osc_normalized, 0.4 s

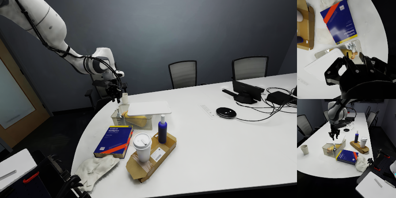R 638 120 243, -2 3 -100, -5 100 4, 48. Camera 205 -480 590, 72 52 -46, 54 -84 -11

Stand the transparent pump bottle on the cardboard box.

[0.003, 0.060, -0.094, -0.007, 0.005, -0.001, -0.10]
